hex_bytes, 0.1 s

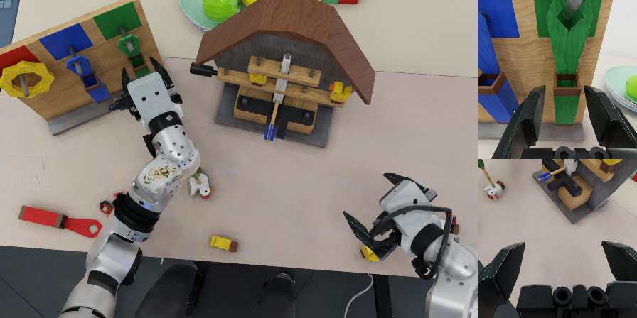R 196 677 106, -50 60 63, 74 -8 66, 82. L -160 677 316, -43 12 90, 90 0 43, 42. Camera 820, 0 97 24, 100 0 0

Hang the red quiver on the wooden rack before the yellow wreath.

80080080080080080000080C80478F7F88027F97B9
